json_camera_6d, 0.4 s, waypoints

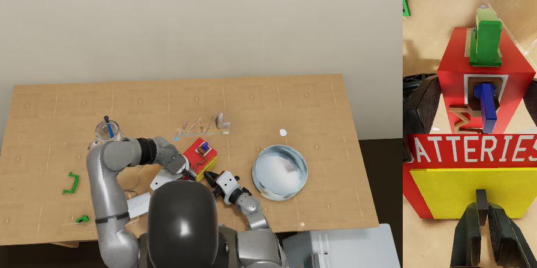R 20 130 1035, -70 -48 53, 69 -66 30, 9. L -58 116 984, 10 28 95, -74 -62 26, 72. Camera 1046, 1 -39 -92
{"right": {"position": [0.020, 0.130, 1.035], "rotation": [-0.209, -0.574, -0.791, 0.687, -0.662, 0.299], "gripper": 0.009}, "left": {"position": [-0.058, 0.116, 0.984], "rotation": [-0.660, 0.736, -0.149, -0.745, -0.615, 0.259], "gripper": 0.072}}

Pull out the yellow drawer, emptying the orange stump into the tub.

{"right": {"position": [0.040, 0.147, 1.028], "rotation": [-0.209, -0.582, -0.786, 0.687, -0.659, 0.306], "gripper": 0.000}, "left": {"position": [-0.058, 0.116, 0.984], "rotation": [-0.660, 0.736, -0.149, -0.745, -0.615, 0.259], "gripper": 0.031}}
